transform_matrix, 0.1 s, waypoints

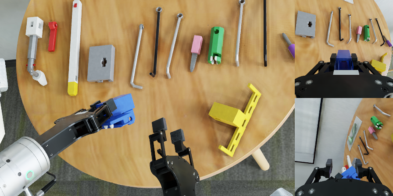R 426 -54 145, 94 28 -18, -9 -29 -95, 41. L 472 68 119, 66 -34 -67, 0 -89 45, 24. Camera 309 -208 715, 28 31 -91, 10 -95 -29
right matrix: 0.321 -0.094 0.943 0.426 -0.914 -0.293 0.282 -0.054 0.249 -0.952 -0.180 0.145; gripper: 0.041
left matrix: 0.750 0.000 0.662 0.472 0.297 -0.893 -0.337 0.068 0.591 0.449 -0.670 0.119; gripper: 0.024

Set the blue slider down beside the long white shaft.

right matrix: 0.295 -0.181 0.938 0.431 -0.955 -0.076 0.286 -0.027 0.019 -0.980 -0.196 0.145; gripper: 0.040
left matrix: 0.671 0.103 0.734 0.465 0.513 -0.780 -0.359 0.062 0.535 0.617 -0.576 0.123; gripper: 0.000
